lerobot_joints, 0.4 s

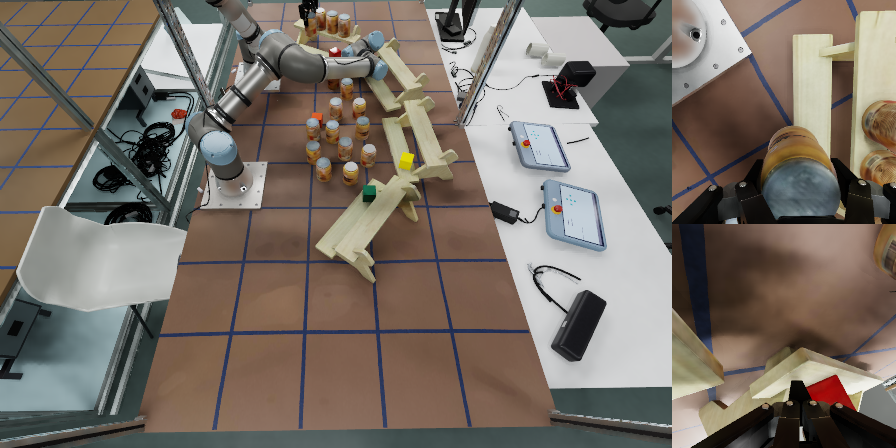R joints 128 -26 45 -114 -43 119, 477 424 61, -43 61 -67, -90 -31 29, 0. L joints -44 -61 -128 -80 90 -105, 294 483 226, 0 0 -100, 50 87 0, 65. Camera 428 -1130 1005, -1 49 -87, 100 0 -1
{"right_j1.pos": 128.3, "right_j2.pos": -25.6, "right_j3.pos": 45.4, "right_j4.pos": -114.4, "right_j5.pos": -43.0, "right_j6.pos": 118.9, "right_grip.pos": 0, "left_j1.pos": -44.2, "left_j2.pos": -61.1, "left_j3.pos": -128.1, "left_j4.pos": -80.4, "left_j5.pos": 89.5, "left_j6.pos": -104.6, "left_grip.pos": 73}

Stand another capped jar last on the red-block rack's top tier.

{"right_j1.pos": 128.2, "right_j2.pos": -25.6, "right_j3.pos": 45.7, "right_j4.pos": -114.3, "right_j5.pos": -43.1, "right_j6.pos": 118.9, "right_grip.pos": 0, "left_j1.pos": -22.6, "left_j2.pos": -58.9, "left_j3.pos": -126.7, "left_j4.pos": -84.3, "left_j5.pos": 89.4, "left_j6.pos": -83.0, "left_grip.pos": 28}
